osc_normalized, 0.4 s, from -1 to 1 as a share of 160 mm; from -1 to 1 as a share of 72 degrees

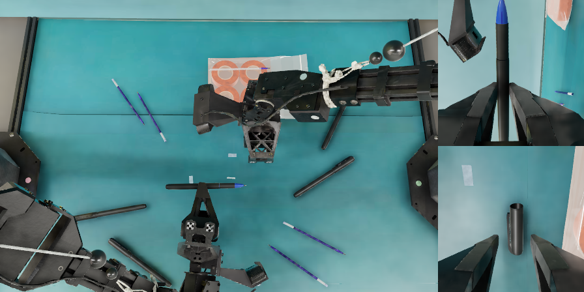R 100 -67 28, 1 0 -100, 100 1 1, 26. L -31 33 103, 99 -10 1, 1 3 -100, 9. Camera -167 7 801, 30 0 -95, 1 -100 0

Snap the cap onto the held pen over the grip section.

[0.008, 0.003, -0.076, 0.000, 0.000, 0.000, 0.14, 0.000, 0.000, 0.000, 0.000, 0.000, 0.000, 1.00]
